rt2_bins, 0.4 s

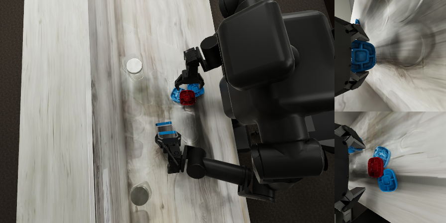R 133 -117 85, 2 42 -91, -100 6 0, 107. L 277 101 59, 11 -63 -77, 99 -2 16, 90. Camera 286 166 1024, -3 -19 -98, -99 12 0

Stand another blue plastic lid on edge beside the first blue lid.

0 128 128 128 128 128 128 0 130 122 124 143 159 141 67
